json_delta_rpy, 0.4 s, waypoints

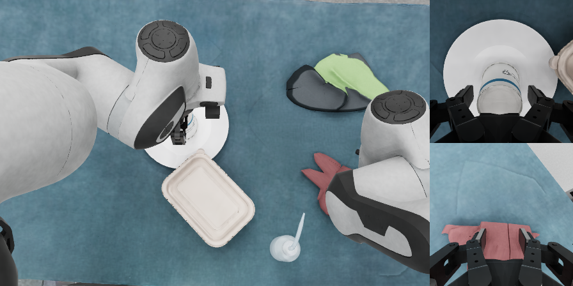R 245 -349 63, -31 -25 -92, -81 58 12, 46. L 423 51 67, 0 1 -100, -100 -2 0, 75. Camera 152 -24 889, 25 0 -97, 2 -100 0

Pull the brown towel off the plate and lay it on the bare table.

{"right": {"position": {"x": 0.8, "y": 3.2, "z": 37.2}, "rotation": {"roll": -0.1, "pitch": -0.2, "yaw": 0.0}, "grip": 1.00}, "left": {"position": {"x": -2.6, "y": -3.3, "z": 41.3}, "rotation": {"roll": -0.6, "pitch": -0.1, "yaw": 0.0}, "grip": 1.00}}
